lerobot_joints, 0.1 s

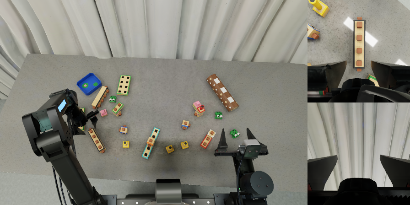R joints 0 0 1 -3 -1 0, 245 -252 285, 100 0 -3, 0 100 1, 84. L joints 20 131 86 -60 5 -13, 327 358 72, -22 -15 -96, -57 82 0, 53. Camera 55 30 936, 43 1 -90, -1 -100 -2
{"right_j1.pos": -0.3, "right_j2.pos": 0.0, "right_j3.pos": 1.0, "right_j4.pos": -2.6, "right_j5.pos": -0.6, "right_j6.pos": -0.3, "right_grip.pos": 100, "left_j1.pos": 20.5, "left_j2.pos": 131.4, "left_j3.pos": 85.8, "left_j4.pos": -59.7, "left_j5.pos": 4.8, "left_j6.pos": -13.4, "left_grip.pos": 63}

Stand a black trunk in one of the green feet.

{"right_j1.pos": -0.3, "right_j2.pos": 0.0, "right_j3.pos": 1.0, "right_j4.pos": -2.6, "right_j5.pos": -0.6, "right_j6.pos": -0.3, "right_grip.pos": 100, "left_j1.pos": 20.4, "left_j2.pos": 132.4, "left_j3.pos": 84.0, "left_j4.pos": -56.9, "left_j5.pos": 4.7, "left_j6.pos": -13.3, "left_grip.pos": 63}
